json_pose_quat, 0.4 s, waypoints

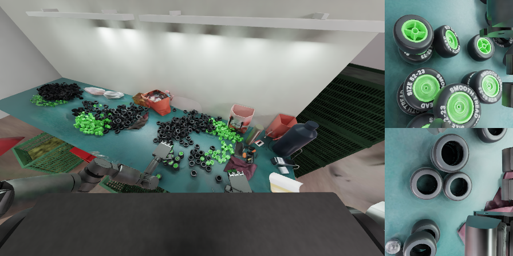R 251 -266 109, 0 0 -100, -86 50 0, 60, tips -59 -57 142, -74 -125 141, -51 -145 140, -6 -90 64. L 483 191 97, 1 0 -100, 100 9 1, 59, tips -58 77 132, -67 142 127, -47 171 130, -11 105 32. Base. Camera 59 -1 897, 66 -1 -75, 0 -100 0
{"right": {"position": [0.251, -0.266, 0.109], "rotation": [0.002, -0.499, 0.867, 0.001], "gripper": 0.060, "thumb": [-0.059, -0.057, 0.142], "index": [-0.074, -0.125, 0.141], "middle": [-0.051, -0.145, 0.140], "ring": [-0.006, -0.090, 0.064]}, "left": {"position": [0.483, 0.191, 0.097], "rotation": [0.003, 0.675, 0.738, 0.001], "gripper": 0.059, "thumb": [-0.058, 0.077, 0.132], "index": [-0.067, 0.142, 0.127], "middle": [-0.047, 0.171, 0.130], "ring": [-0.011, 0.105, 0.032]}, "base": [0.000, 0.000, 0.000]}

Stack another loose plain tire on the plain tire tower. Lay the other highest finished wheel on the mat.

{"right": {"position": [0.297, -0.218, 0.142], "rotation": [0.113, -0.640, 0.760, -0.006], "gripper": 0.062, "middle": [-0.051, -0.144, 0.139]}, "left": {"gripper": 0.062, "thumb": [-0.057, 0.078, 0.132], "index": [-0.067, 0.141, 0.127]}, "base": [0.000, 0.000, -0.001]}
